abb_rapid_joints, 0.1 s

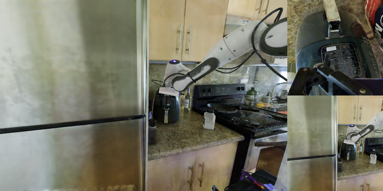R joints 12 7 1 -114 -32 146 70, 682 120 267, 51 -16 -85, 53 83 17, 87. Camera -62 617 487, 91 -37 -21, -38 -93 0
MoveAbsJ [11.7,6.5,1.5,-114.2,-32.3,146.3,70.4], vmax, fine, tool0;
g_MoveTo 87.1;

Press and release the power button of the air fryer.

MoveAbsJ [12.8,3.6,1.8,-117.4,-32.2,144.0,71.9], vmax, fine, tool0;
g_MoveTo 87.6;
